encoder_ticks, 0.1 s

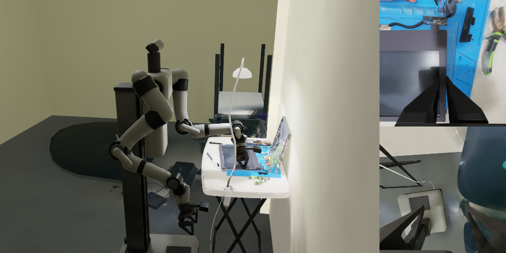R joints 54 20 13 -127 11 51 -2, 232 -267 -90, 35 -5 -94, -13 -99 0, 89. L joints 8 -11 -2 -101 -13 84 0, 493 136 24, 22 1 -98, 3 -100 0, 13. Torso joints 665. Base. Camera 304 -1558 876, -6 94 -34, 100 7 0
2660,2277,2199,602,2173,2625,2028,89,2137,1920,2023,900,1900,3009,2048,13,665,0,0,2048

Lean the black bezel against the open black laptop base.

2660,2277,2199,602,2173,2625,2028,89,2137,1921,2020,889,1900,3018,2049,0,665,0,0,2048
